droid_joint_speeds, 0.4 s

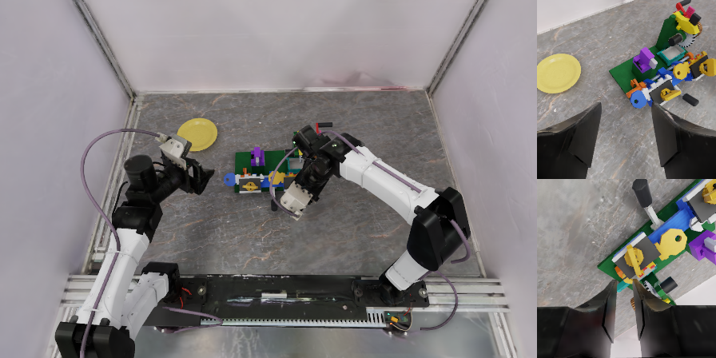R joints 39 93 78 -60 -13 -106, 273 -71 145, 4 33 -94, 54 79 30, 21. L joints -4 45 35 -9 28 7, 284 211 222, 80 -53 -28, -54 -84 5, 61. Camera -160 0 962, 48 4 -88, 2 -100 -3

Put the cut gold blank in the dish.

[-0.26, -0.11, -0.19, 0.32, -0.22, 0.45, 0.77, -0.13, 0.13, 0.10, -0.06, -0.10, 0.13, 0.29]
